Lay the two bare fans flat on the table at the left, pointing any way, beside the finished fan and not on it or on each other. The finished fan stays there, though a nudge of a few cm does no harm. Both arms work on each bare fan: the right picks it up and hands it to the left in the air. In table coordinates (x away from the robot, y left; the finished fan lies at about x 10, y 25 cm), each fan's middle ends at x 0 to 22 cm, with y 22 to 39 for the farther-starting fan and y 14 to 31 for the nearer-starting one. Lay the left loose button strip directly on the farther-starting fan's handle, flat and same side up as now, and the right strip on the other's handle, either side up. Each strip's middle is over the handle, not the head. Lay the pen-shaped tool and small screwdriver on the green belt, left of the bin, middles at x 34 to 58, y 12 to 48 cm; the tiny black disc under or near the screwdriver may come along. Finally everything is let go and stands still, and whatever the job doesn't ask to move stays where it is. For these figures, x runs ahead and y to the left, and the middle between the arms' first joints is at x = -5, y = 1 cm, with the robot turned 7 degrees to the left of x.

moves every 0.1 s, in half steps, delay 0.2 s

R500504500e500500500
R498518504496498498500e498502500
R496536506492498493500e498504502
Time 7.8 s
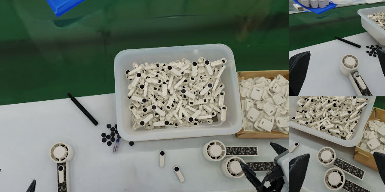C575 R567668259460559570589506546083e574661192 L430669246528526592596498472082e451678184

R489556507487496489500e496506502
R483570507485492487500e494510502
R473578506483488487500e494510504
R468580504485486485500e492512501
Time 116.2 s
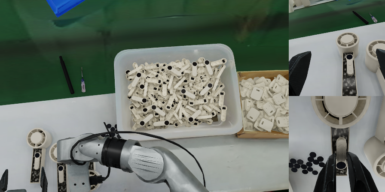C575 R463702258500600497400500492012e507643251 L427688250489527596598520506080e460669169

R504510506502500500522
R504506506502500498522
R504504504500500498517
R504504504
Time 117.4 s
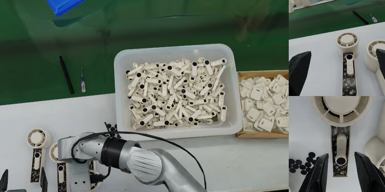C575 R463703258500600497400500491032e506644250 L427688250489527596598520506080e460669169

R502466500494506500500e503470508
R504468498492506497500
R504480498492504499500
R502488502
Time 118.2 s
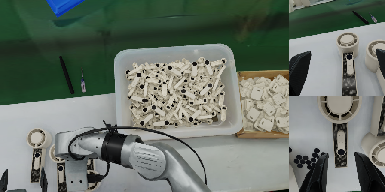C575 R464695258500600492400500495032e507638252 L427688250489527596598520506080e460669169

R500498504
R500498504
R500498504
R500498504
R502498504
R502498504
hold
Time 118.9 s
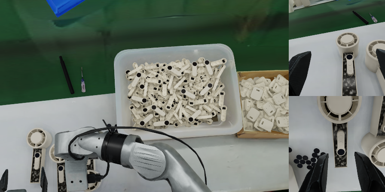C575 R464695258500600492400500495032e507638252 L427688250489527596598520506080e460669169

R500498504
R500498504
R500498504
hold
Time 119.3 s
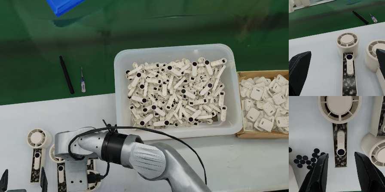C575 R464695258500600492400500495032e507638252 L427688250489527596598520506080e460669169

hold
hold
hold
hold
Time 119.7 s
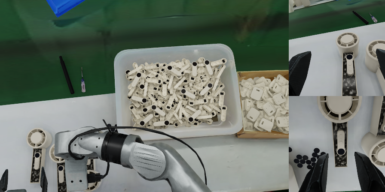C575 R464695258500600492400500495032e507638252 L427688250489527596598520506080e460669169

hold
hold
hold
hold
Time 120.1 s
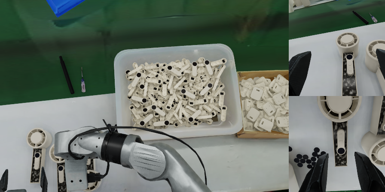C575 R464695258500600492400500495032e507638252 L427688250489527596598520506080e460669169

done
